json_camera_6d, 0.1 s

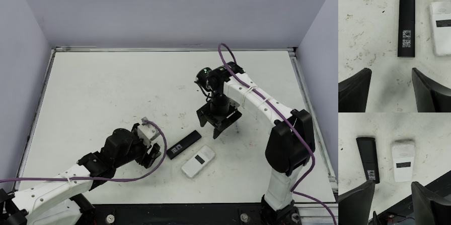R 143 56 919, 10 54 84, 63 61 -48, 53. L -56 116 915, 66 -24 71, 65 65 -39, 62. Camera 947, 0 -51 -86
{"right": {"position": [0.143, 0.056, 0.919], "rotation": [0.770, -0.576, 0.276, 0.630, 0.614, -0.476], "gripper": 0.053}, "left": {"position": [-0.056, 0.116, 0.915], "rotation": [0.368, -0.720, -0.589, 0.654, 0.650, -0.386], "gripper": 0.062}}

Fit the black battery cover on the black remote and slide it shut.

{"right": {"position": [0.143, 0.054, 0.917], "rotation": [0.774, -0.572, 0.273, 0.626, 0.623, -0.469], "gripper": 0.054}, "left": {"position": [-0.056, 0.107, 0.898], "rotation": [0.362, -0.706, -0.609, 0.628, 0.667, -0.400], "gripper": 0.062}}
